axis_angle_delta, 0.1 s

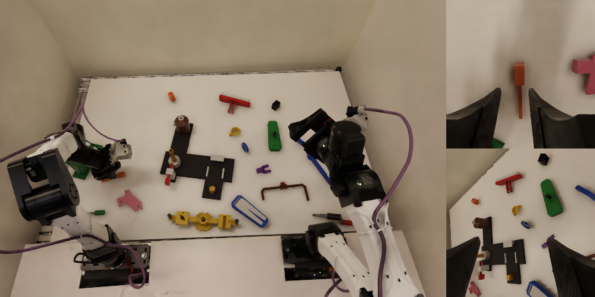R 261 -258 277, 91 5 -41, -24 -75 -62, 82. L 285 349 39, 16 -48 -86, -96 -27 -3, 34. Camera -169 -24 945, 51 -1 -86, -4 -100 -1

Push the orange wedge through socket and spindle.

right rotation: -0.37 -0.92 -0.12 0.1
left position: -0.2 -1.1 -1.3; rotation: -0.21 0.81 -0.55 0.6; gripper: 3.5
